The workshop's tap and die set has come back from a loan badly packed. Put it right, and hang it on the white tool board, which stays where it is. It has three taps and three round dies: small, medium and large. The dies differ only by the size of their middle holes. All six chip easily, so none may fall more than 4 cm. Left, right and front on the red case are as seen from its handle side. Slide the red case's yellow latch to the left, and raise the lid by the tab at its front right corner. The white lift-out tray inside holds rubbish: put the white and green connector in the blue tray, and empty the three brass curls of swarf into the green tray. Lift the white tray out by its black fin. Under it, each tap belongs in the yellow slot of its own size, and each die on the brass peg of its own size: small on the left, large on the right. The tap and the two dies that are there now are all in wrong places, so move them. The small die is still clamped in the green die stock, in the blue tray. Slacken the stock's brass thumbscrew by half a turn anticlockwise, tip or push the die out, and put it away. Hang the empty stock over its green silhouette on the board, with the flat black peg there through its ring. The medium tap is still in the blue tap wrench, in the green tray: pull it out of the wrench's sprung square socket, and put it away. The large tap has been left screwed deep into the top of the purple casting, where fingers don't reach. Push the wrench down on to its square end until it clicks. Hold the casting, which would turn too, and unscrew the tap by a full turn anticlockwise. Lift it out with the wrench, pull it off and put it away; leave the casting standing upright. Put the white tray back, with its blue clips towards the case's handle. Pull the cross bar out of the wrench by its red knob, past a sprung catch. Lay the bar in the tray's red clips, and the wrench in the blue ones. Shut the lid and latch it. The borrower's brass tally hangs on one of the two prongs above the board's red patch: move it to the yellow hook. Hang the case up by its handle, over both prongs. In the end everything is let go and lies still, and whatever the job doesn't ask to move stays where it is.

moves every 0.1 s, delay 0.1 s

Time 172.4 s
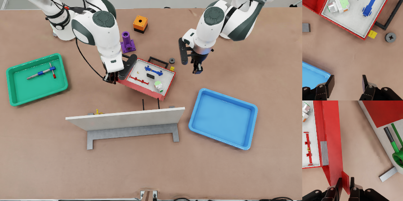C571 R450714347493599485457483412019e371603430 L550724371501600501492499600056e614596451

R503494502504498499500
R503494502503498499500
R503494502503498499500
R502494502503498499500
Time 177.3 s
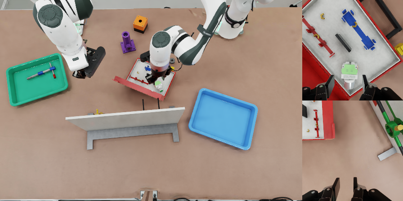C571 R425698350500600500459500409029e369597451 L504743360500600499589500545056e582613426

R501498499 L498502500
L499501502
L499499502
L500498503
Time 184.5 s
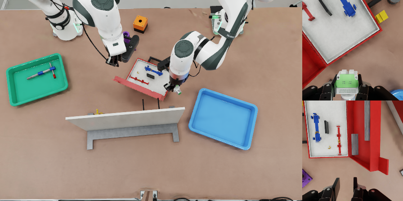C571 R457707368496600497459496409029e373599443 L529741349503600500584497555039e592609425

R544528507504499496500 L530503489500496504490
R545531508504499496500 L531505488500496504490
R545534507504500496500 L532506487499496504490
R547537507503500496500 L535507485499496504490
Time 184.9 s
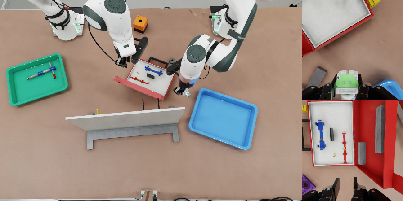C571 R466713370497600497459496409029e374602433 L541742344504600501581497559039e596608425

R541533506504500497500 L528506488499497504490
R540536506504500497500 L530507487499496504490
R541539505504500497500 L531508487499496504490
R543542506503500497500 L535510485499496504490
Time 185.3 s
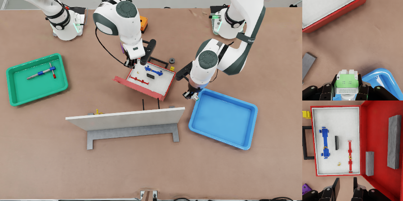C571 R474719372498600497459497409029e378607425 L552744340504600501578497563039e598608423

R538538506503500498500 L528508487499497504490
R537541507503500498500 L529510486498496504490
R537544506503500498500 L530513484498496504490
R538547506503500498500 L533516482498495504490
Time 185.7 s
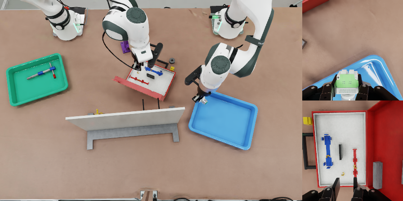C571 R482727373498600498459497409029e383612419 L562746336503600501574497567039e601608422

R533542506503500498500 L527515485499496504490
R531542506503500498500 L526519484499495503490
R528540505502500498500 L523522483498494503490
R526538505 L521524483498494503490
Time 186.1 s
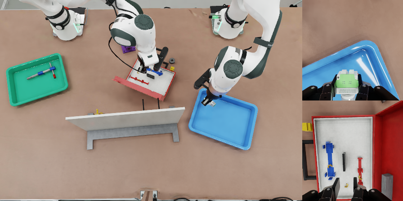C571 R488735373499600498459498409029e388618414 L573748333502600501570497571039e603608420

R522532506 L515523485498495503490
R518526506 L507525488498497502490
R514520506 L501525491498498502490
R512517505 L497525492498498502490
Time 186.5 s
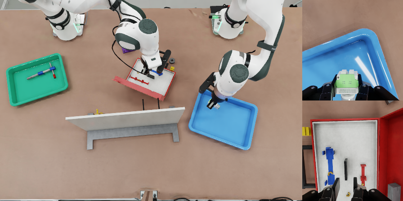C571 R491739373499600499459498409029e391621412 L577752331502600501567498574039e604609417

R510516505 L496522492498498502490
R510516506 L496521492498499502490
R509515506 L495519492498499502490
R507512504 L495519492498499503490
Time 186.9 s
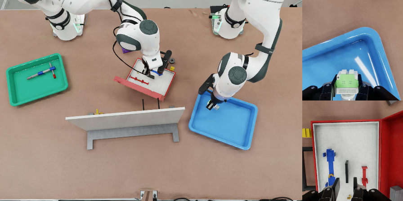C571 R493742374500600499459499409029e392622411 L578756331502600501567498574039e603611415

R504506501 L495519492498499503490
L495520492498499502490
R499497498 L495518492
R498496499 L495515492
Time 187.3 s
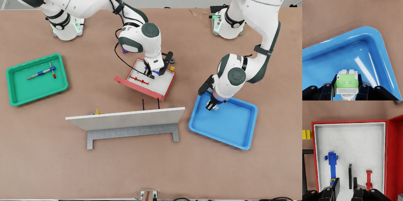C571 R494744374500600500459500409029e393624410 L578758331502600501566498575039e602612414

R497497500 L495512491
R497498501 L494510491498500502490
R497498501 L494510491498500502490
R497498501 L495510492
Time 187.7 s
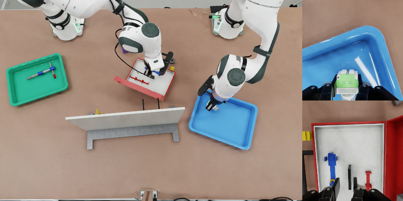C571 R495744374500600500459500409029e393624410 L577759330501600500566499575039e602613413

R497498501 L496508494
R497498501 L498505495
R497498501 L500501497
R497498501 L501498498
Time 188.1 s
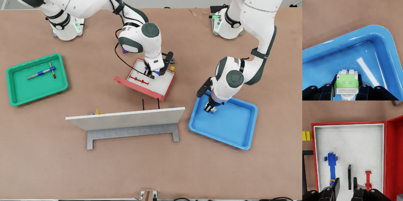C571 R495744374500600500459500409029e393624410 L576762329500600500566500575039e601615412

R497498501 L502497500
R497498501 L502497501
R497498501 L502497502
R497499502 L501498503
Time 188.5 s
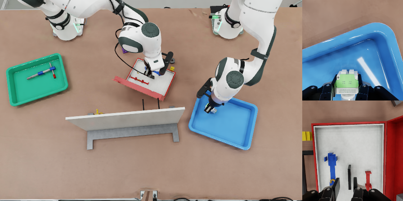C571 R495744374501600500459500409029e393624410 L576762328501600499566500575039e600615411

R497499502 L501498503
R497500501 L500498503
R498500501 L501498503
L501498503
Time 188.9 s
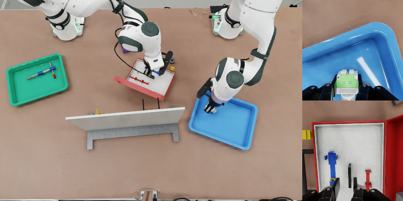C571 R494743375500600499459500409029e393624411 L576762328501600499566500575039e600615411

L501498503
L501498503
L501498503
L501498503
L501498503
L501498503
L501498503
L501498502
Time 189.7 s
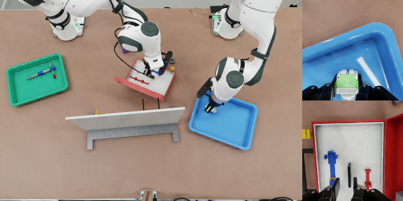C571 R494743375500600500459500409029e393623411 L576762329501600499566500575039e600615412

L500498502
hold
hold
hold
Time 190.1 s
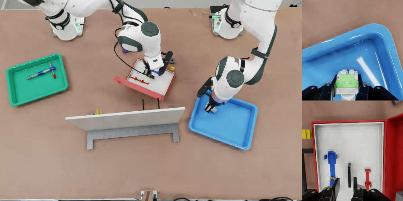C571 R494743375500600500459500409029e393623411 L576761329501600499566500575039e601614412

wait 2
R500509499
R499516498
R499517497
R501520496
R504522495
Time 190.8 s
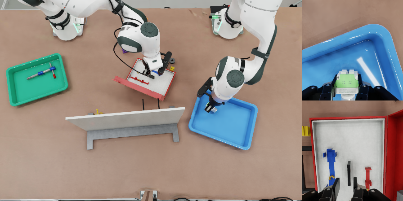C571 R492746375499600500459500409029e393624410 L576761329501600499566500575039e601614412

R507523495
R508520495
R508519495
R509518495
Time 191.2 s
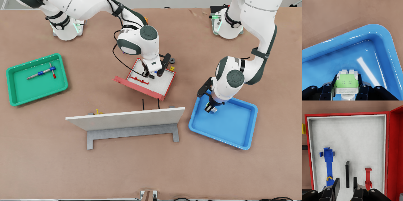C571 R491748375499600501459501409029e393625409 L576761329501600499566500575039e601614412

R509519495
R509520495
R509519496
R509516496
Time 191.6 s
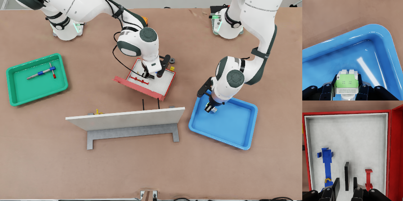C571 R491751375499600501459501409029e393626409 L576761329501600499566500575039e601614412

R509513496
R509511496
R509510495
R508509496
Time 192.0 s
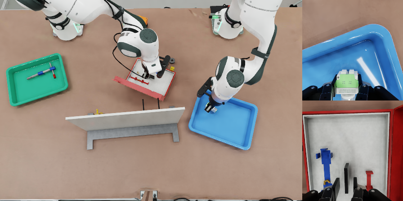C571 R492753375500600500460500408029e394627408 L576761329501600499566500575039e601614412

R507507497
R506504497500501500470
R504501497500501500470
R502499498500500500471
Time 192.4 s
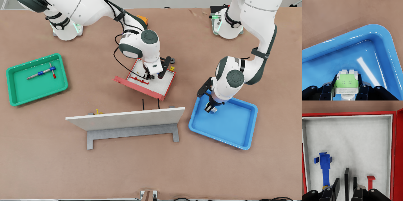C571 R493755374500600500459500409014e395628408 L576761329501600499566500575039e601614412

R499498499500500500486
R498498501501500501493
R498498501501500501493
R498498501501500501493
R498498501
R498498502
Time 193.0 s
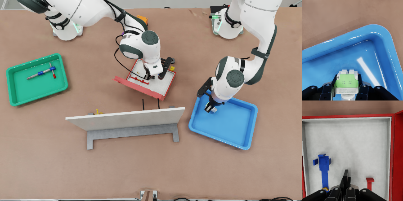C571 R494755373500600500459500409007e396629407 L576761329501600499566500575039e601614412

R499498502
R499498502
R499499501
hold
